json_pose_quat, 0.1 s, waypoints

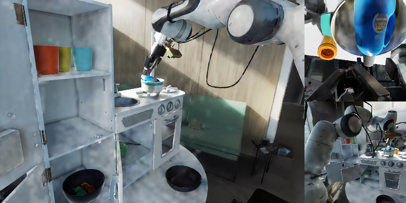R 796 -150 575, 45 17 -88, -33 94 1, 43. Camera 56 490 677, 71 -66 -26, -67 -74 4
{"arm": {"position": [0.796, -0.150, 0.575], "rotation": [0.243, -0.161, 0.955, 0.048], "gripper": 0.043}}

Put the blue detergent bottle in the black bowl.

{"arm": {"position": [0.810, -0.149, 0.565], "rotation": [0.260, -0.164, 0.950, 0.053], "gripper": 0.044}}
